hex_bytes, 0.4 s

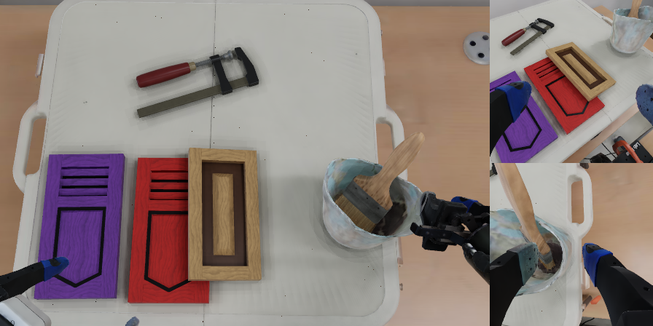R 241 698 203, -23 67 71, 94 34 -2, 37. L -153 620 81, 58 37 73, 79 -2 -62, 93. Camera 832, 0 94 34, 100 0 0

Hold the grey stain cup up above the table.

7238108A17EC7F081A9C3800800800800800800000
